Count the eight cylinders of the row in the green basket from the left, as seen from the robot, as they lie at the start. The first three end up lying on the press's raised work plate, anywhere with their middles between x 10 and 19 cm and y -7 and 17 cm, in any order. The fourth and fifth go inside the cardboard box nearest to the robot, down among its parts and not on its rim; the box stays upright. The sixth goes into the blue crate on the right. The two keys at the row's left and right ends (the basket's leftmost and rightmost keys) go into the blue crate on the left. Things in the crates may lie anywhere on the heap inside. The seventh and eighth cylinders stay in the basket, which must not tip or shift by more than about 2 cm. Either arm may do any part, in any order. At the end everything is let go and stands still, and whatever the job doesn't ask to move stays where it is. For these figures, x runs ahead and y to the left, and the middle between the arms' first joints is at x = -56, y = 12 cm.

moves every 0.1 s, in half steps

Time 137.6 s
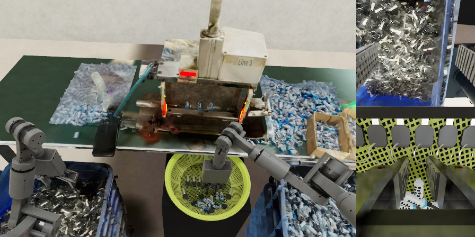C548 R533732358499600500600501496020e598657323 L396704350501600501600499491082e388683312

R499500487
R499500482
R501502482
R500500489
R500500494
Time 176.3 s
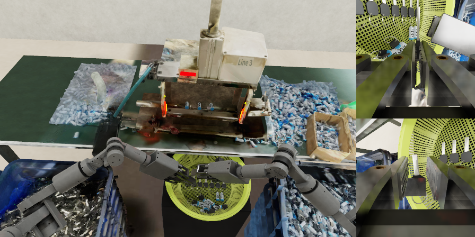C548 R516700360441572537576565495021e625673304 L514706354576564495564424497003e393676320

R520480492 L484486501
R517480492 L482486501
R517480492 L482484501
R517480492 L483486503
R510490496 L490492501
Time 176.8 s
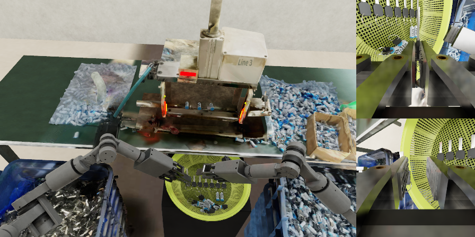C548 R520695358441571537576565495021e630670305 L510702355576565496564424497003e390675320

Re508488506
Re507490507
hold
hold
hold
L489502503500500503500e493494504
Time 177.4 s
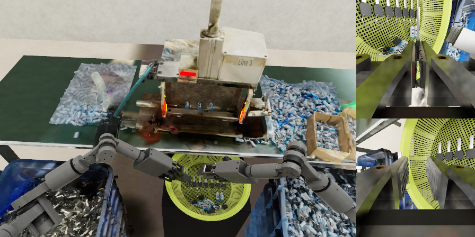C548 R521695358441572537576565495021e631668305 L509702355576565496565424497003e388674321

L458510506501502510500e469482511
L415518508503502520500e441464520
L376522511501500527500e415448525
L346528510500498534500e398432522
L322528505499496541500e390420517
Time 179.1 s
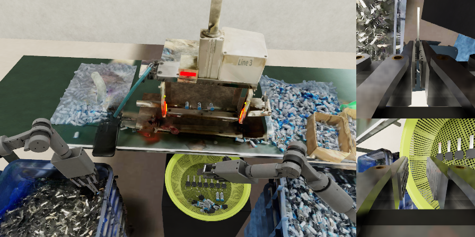C548 R521695358441572537576565495021e631668305 L425710350524597492597477509003e341637322

L469588531501500507500e501514496
L424662551504502516500e503526489
L375708548508508523500e500534483
L339712534510514530500e500536480
L340674512508518528500e500532483
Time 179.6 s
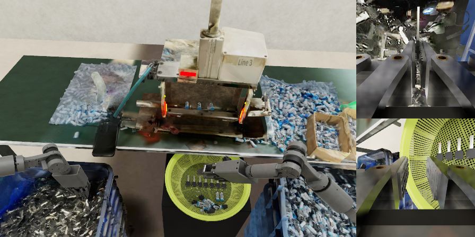C548 R521695358441572537576565495021e631668305 L401752362509600499600491501003e341643319

L390606500504514518500e500520489
L455540494500506508500e501510496
L493508499
hold
hold
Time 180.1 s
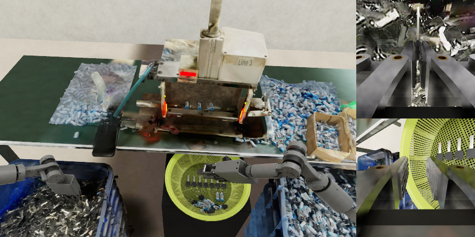C548 R521695358441572537576565495021e631668305 L386766361500600500600500494003e341646318

hold
L500512500
L500524500
L500528497
L500528497
L499528499
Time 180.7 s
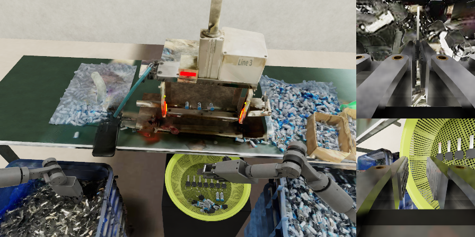C548 R521695358441572537576565495021e631668305 L387771362500600500600500495003e343649318

L500526500
L500518497
L500512497
L500512500
L500506500500500500509
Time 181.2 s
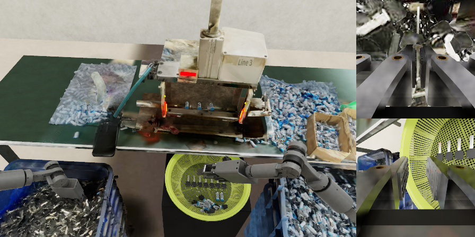C548 R521695358441572537576565495021e631668305 L387775362500600500600500495003e345652318

L500502500500500500509
L500500500500500500508
hold
hold
hold
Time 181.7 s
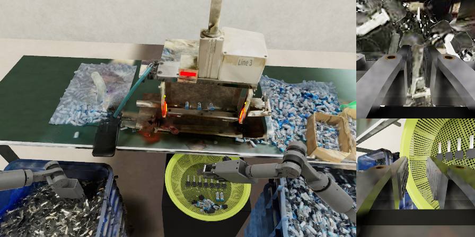C548 R521695358441572537576565495021e631668305 L387776362500600500600500495010e345652317

hold
L500488500
L500476500
L500472503
L500484503
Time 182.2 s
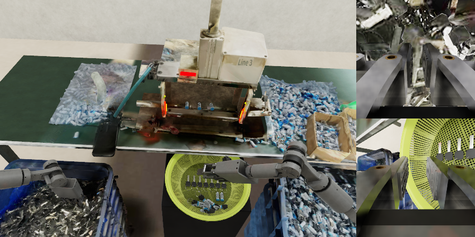C548 R521695358441572537576565495021e631668305 L387773361500600500600500494010e344650318

L501484501500500500516
L500476500500500500516
L500472503500500500511
L499472501
L500484503
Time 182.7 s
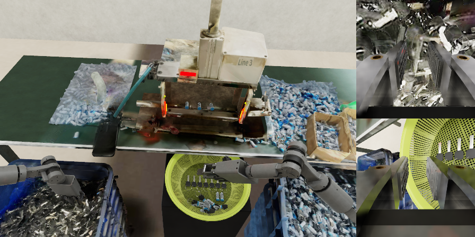C548 R521695358441572537576565495021e631668305 L387767361499600500600501493024e342647318

L501496501
hold
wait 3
L501452507e487474504
L504348513500498497500e462416507
L503276508e446378500
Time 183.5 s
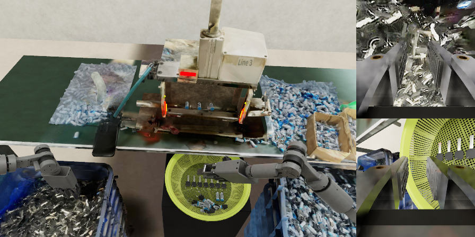C548 R521695358441572537576565495021e631668305 L387745361500600498600500494024e337637318

L497316503504502501500e459402493
L497418503e483456494
L497486506
hold
hold
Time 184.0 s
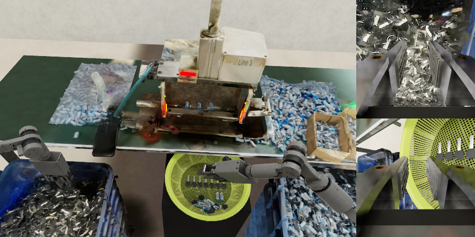C548 R521695358441572537576565495021e631668305 L387728363500600501600500493024e333625318

hold
hold
hold
hold
hold
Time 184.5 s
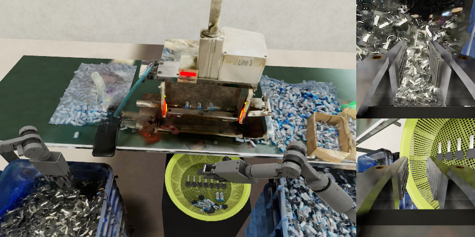C548 R521695358441572537576565495021e631668305 L387728363500600501600500493024e333625318

hold
hold
hold
hold
hold
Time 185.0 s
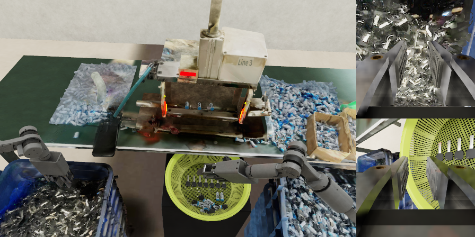C548 R521695358441572537576565495021e631668305 L387728363500600501600500493024e333625318

done
